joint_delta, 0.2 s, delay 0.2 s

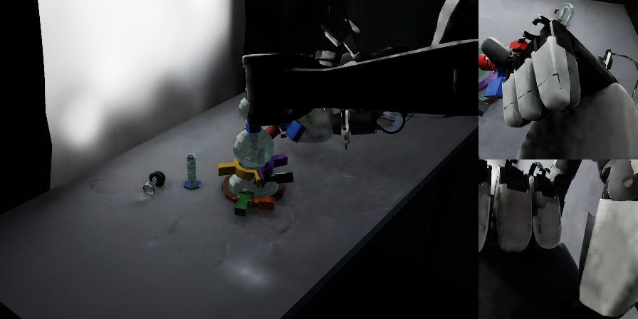R joints -58 -80 71 -157 -53 18, 511 -165 51, 61 -26 -75, -57 -80 -19, 14, tips 44 93 67, 45 53 71, 27 74 5, 40 74 -9, 51 73 -27. L joints 19 -81 28 81 64 81, 392 31 248, 58 58 -58, 42 -82 -39, 29, tips 36 -101 69, 35 -45 71, 12 -75 5, 24 -76 -10, 38 -77 -26. Camera -248 942 737, 56 -66 -51, -76 -65 0

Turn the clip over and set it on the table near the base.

R488527438559400581486r500500500 L494503499493497505505t500501500i500499500l500500500
